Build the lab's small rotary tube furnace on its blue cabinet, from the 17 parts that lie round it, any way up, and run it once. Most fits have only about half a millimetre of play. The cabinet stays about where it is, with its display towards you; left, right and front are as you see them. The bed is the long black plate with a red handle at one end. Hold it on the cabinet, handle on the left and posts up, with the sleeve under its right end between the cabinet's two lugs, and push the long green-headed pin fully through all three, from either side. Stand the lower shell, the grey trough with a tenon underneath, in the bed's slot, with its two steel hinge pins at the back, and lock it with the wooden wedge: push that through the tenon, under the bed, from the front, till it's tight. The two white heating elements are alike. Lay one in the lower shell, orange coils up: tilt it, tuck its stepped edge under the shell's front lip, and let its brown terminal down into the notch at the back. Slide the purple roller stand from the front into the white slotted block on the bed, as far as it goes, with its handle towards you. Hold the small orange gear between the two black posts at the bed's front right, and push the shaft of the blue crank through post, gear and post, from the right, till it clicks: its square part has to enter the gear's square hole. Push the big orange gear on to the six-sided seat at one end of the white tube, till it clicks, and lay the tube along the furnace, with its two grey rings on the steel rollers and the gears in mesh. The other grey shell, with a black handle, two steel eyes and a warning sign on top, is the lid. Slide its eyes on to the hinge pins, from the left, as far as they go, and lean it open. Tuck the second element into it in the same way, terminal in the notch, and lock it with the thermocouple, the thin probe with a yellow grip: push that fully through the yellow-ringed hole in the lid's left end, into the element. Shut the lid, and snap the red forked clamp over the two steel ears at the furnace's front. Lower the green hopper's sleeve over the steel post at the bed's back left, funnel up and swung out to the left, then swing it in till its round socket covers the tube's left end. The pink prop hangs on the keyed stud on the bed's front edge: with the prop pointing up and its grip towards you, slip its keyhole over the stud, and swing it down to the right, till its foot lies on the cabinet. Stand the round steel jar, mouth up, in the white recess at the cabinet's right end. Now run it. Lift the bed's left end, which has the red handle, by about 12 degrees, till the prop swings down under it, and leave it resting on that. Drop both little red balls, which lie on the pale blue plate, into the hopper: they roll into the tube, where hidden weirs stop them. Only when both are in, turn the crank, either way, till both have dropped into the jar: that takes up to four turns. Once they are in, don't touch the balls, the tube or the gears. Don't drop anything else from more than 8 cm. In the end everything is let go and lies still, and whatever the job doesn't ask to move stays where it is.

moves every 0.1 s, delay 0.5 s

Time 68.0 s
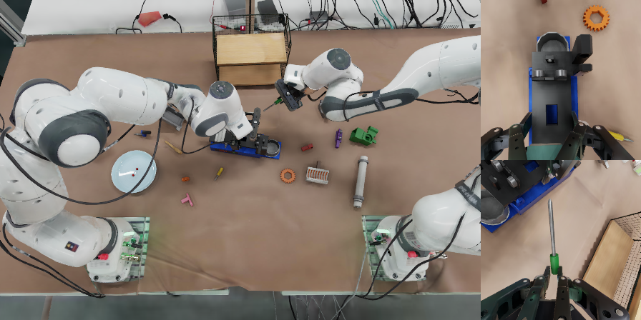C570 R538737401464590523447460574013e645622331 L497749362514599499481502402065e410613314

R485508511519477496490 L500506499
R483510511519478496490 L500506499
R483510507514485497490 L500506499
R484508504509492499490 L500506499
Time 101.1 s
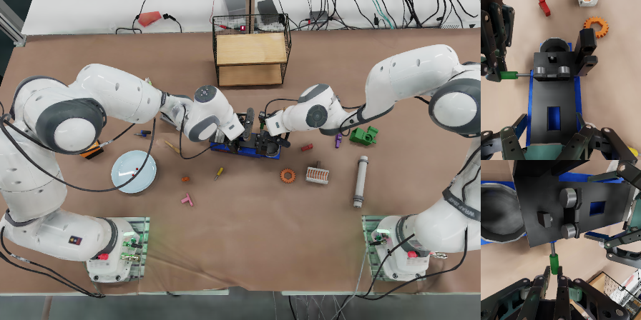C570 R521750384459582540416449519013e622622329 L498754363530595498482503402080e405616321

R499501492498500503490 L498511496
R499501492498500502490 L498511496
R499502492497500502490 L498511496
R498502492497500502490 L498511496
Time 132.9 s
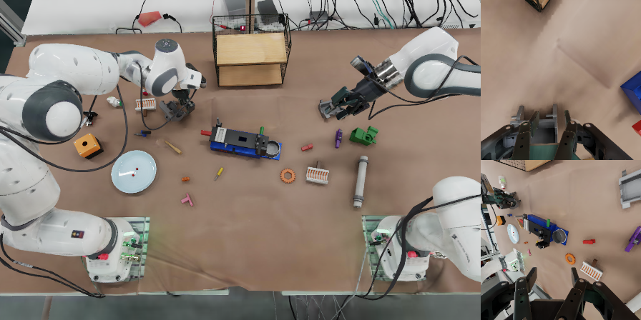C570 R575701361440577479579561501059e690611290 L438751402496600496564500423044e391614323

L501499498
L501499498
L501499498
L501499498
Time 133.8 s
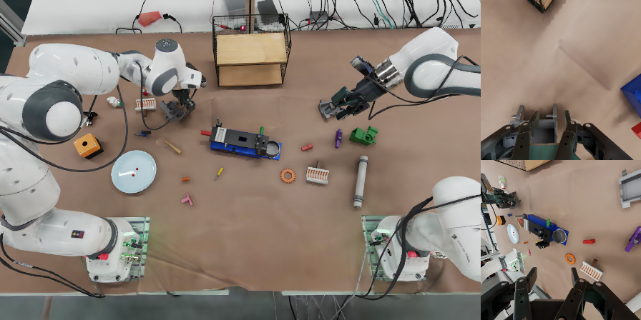C570 R575701361440577479579561501059e690611290 L438751402496600496566500425044e391614323

hold
L501504499501500499500
L502509499
L502514498
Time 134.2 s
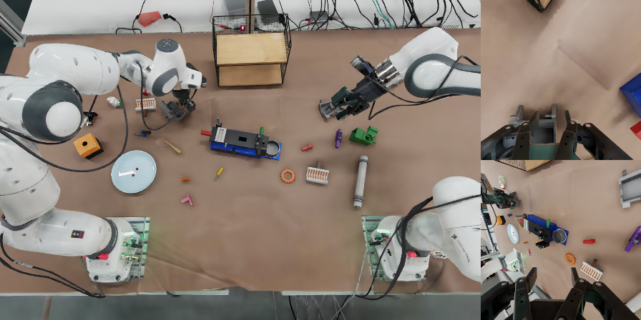C570 R575701361440577479579561500059e690611290 L439751402496600496566500425044e392614324

L502519498
L502522499
L501522501
L500519502
L499517503
L498515505
L497512505503501500500
L497512505503501500500
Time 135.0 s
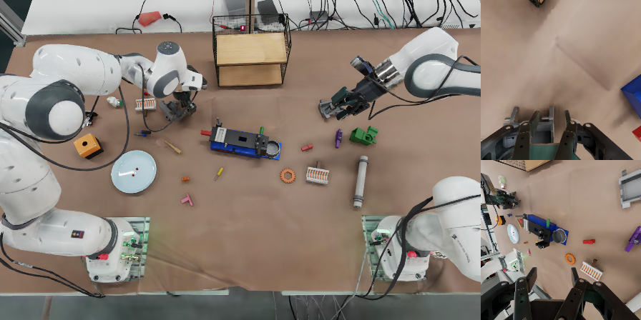C570 R575701361440577479579561500059e690611290 L439754400496600495566498425044e392615325

L497512505503501500500
L497512505503501500500
L497511505503502501500
L497509505503502501500
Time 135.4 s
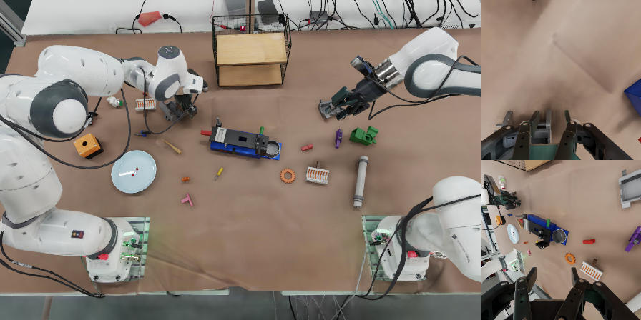C570 R575701361440577479579561500059e690611290 L440758400498600494566497425044e392617326

L497507505503502501500
L497506506503502501460
L497506506503502501460
L497506506503502501460
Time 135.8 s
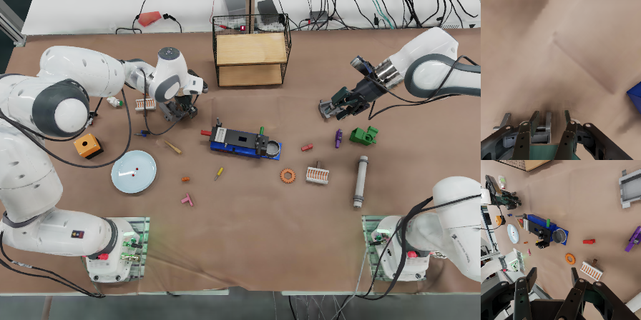C570 R575701361440577479579561500059e690611290 L440759400498600494567497426044e392618327

L497506505503502501473
L499504503502501500488
L499504501501500500492
L499504501501500500492
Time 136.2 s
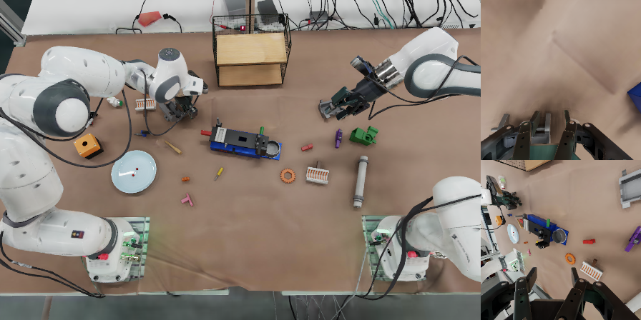C570 R575701361440577479579561500059e690611290 L440760400498600494567497425035e392618327

L499504500500500500492
L499504499
L499504499
L499504499
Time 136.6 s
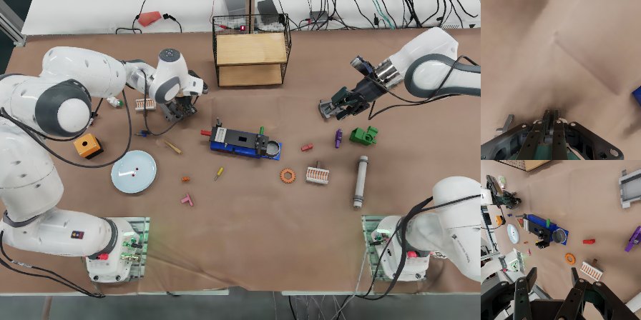C570 R575701361440577479579561500059e690611290 L439760401497600496565499424009e393618328

L499504499
L499504499
L499504499
L499504499
L499504499
L499504499
L499504499
L499504499
L499504499
L499504499
L499504499
L499504499
L499504499
L499504499
L499494499
L499484498
L502469498503497499492
L505453497506494499492
L514435492510491498492
L522422484512489497492
L517433480509491498492
L522436473510491498492
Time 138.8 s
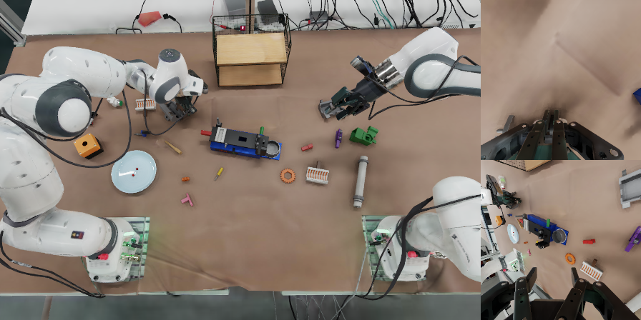C570 R575701361440577479579561500059e690611290 L439760402497600497565500424008e393618327

L527440471511489497492
L537443470513488495492
L542443469514488495492
L540449471514489495492
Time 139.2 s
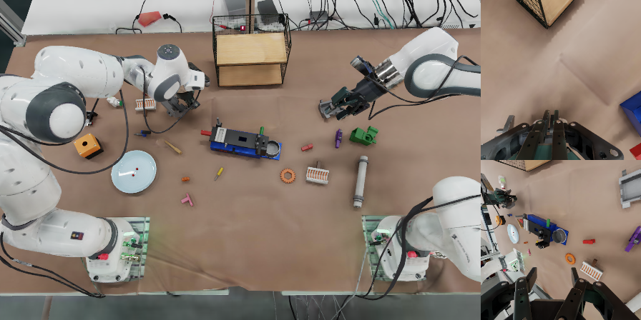C570 R575701361440577479579561500059e690611290 L445749404500600507572504430008e393613322

L535455473513489496492
L529461477512490496492
L527466479511491496492
L528469481511491495492
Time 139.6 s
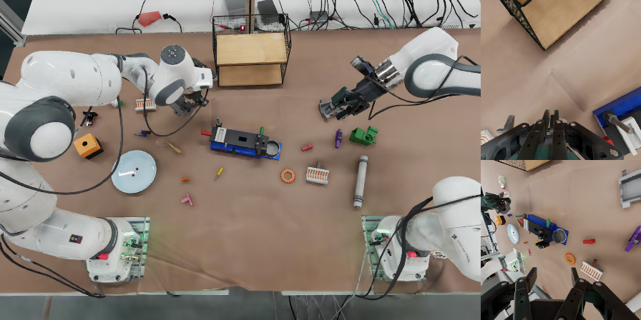C570 R575701361440577479579561500059e690611290 L457735398504598518579508439008e396604311

L529470482511491495492
L531472482511491495492
L533473482511491495492
L533473484511491494492
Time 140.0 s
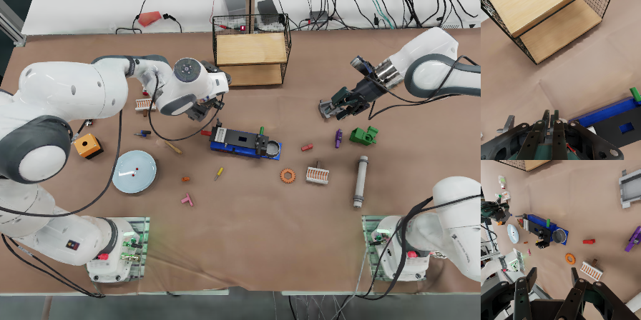C570 R575701361440577479579561500059e690611290 L471726391507595531585511449008e399600302

L536474487511491494492
L538476490511491493492
L538478492511491494492
L539486494512491494492
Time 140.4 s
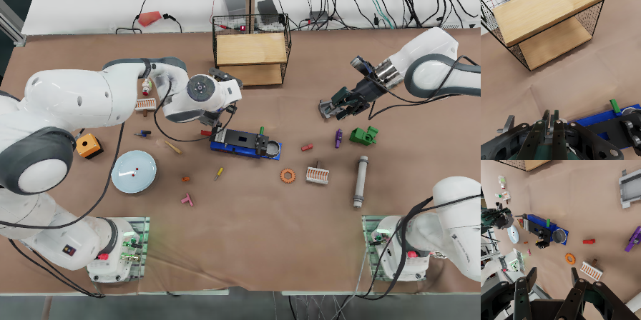C570 R575701361440577479579561500059e690611290 L483722385509591541590510457008e402600298

L538492496511491495492
L536495498510491495492
L528495503508493496492
L521497507508493497492
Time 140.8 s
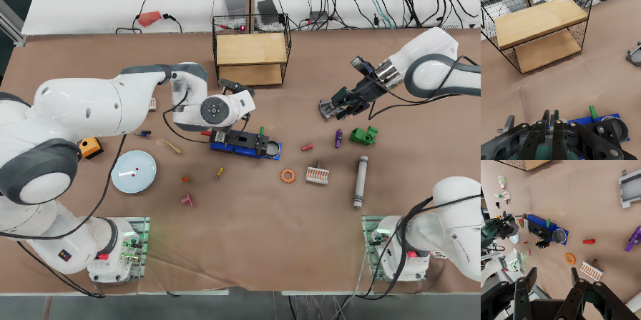C570 R575701361440577479579561500059e690611290 L495720378513586550593506465008e406600295

L514497510508494497492
L510497511507494497492
L508496510507495497492
L506492510506496498492
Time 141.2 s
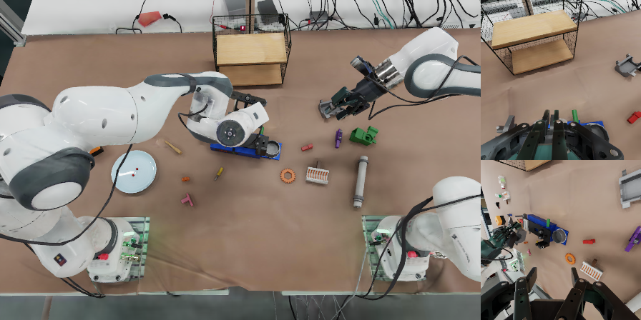C570 R575701361440577479579561500059e690611290 L506721372515580558596503472008e412602294

L504490511506496499492
L503489511505496499492
L502490512505497500492
L502491511505497500492
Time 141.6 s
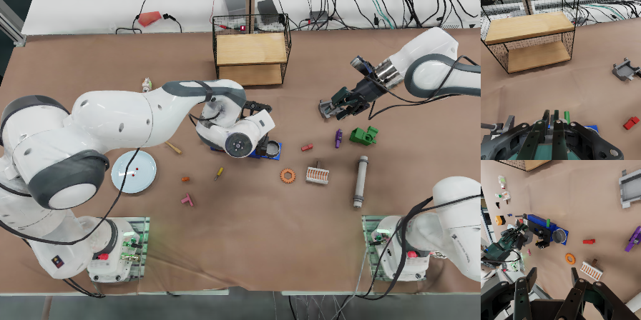C570 R575701361440577479579561500059e690611290 L511725371515577561597500475008e416605295

L502490511505497500492
L502488511504497500492
L502488510504497500492
L502488510504497500492
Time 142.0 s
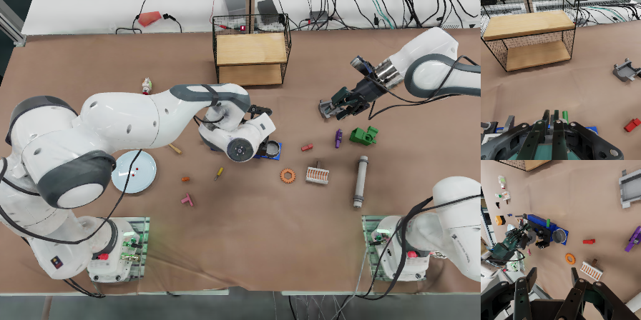C570 R575701361440577479579561500059e690611290 L512728371516576563597499477008e418607296

L502488510504497500492
L502488510504497500492
L502488508503498500492
L502490506
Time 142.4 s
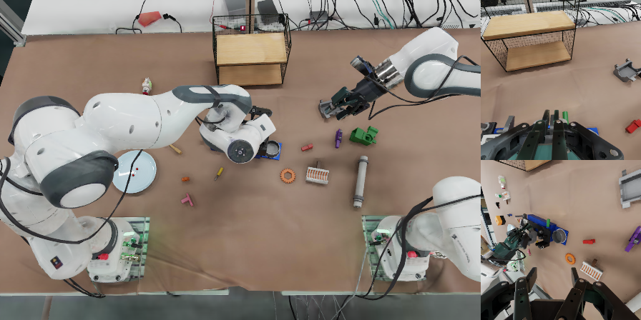C570 R575701361440577479579561500059e690611290 L512729371516576564597499477008e419607296

L500492503
L499496501
L498498499
L497498498
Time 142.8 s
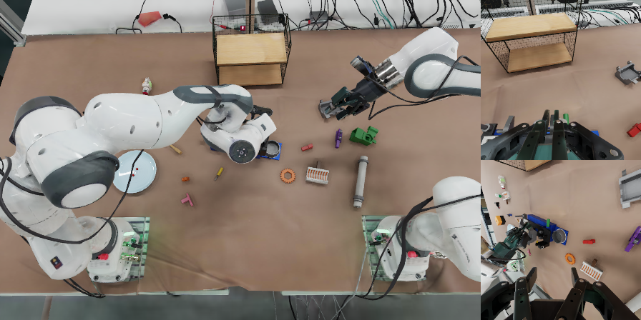C570 R575701361440577479579561501059e690611290 L512728373514575565598500479008e419607296

L498498498
L498498498
L498498498
L498498498
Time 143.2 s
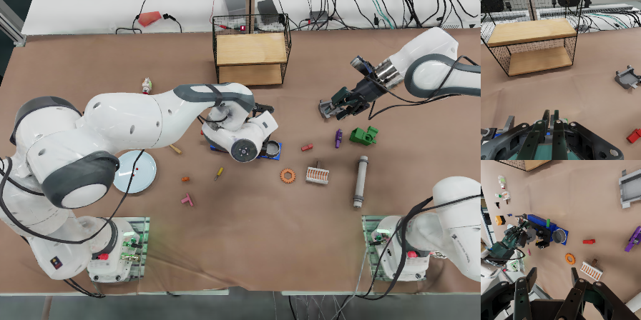C570 R575701361440577479579561501059e690611290 L513726374514573566598500480008e420607296

L498498498
L497499498
L497499498
L497500498
L497500498
L497501498
L498501499
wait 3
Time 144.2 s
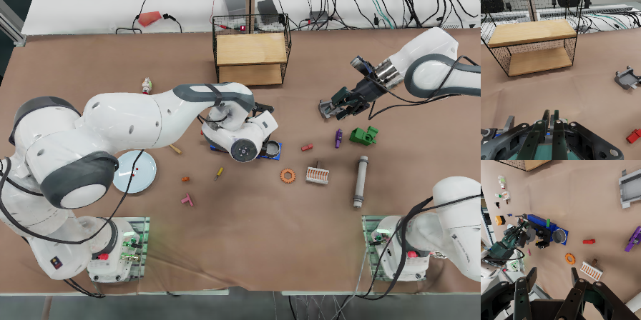C570 R575701361440577479579561501059e690611290 L513726374514573567598500480008e419607296

hold
L501501501501501499492
L502502501503501499492
L502503502504501499492
